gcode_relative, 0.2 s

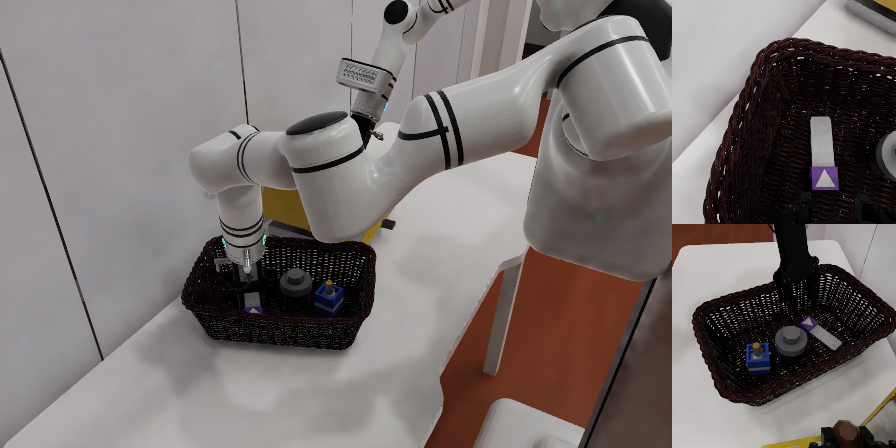R 427 -21 147, 6 63 -77, 100 -6 3, 22. L 429 242 73, 18 -21 -96, -77 -63 0, 44. Camera -50 783 731, 42 -70 -58, -86 -51 0

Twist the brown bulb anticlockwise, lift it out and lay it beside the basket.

T1 G91 G1 X0.0 Y0.0 Z0.0 A-0.3 B-0.3 C0.0 S0.0
T2 G91 G1 X0.0 Y0.0 Z0.0 A0.0 B0.0 C0.0 S44.5
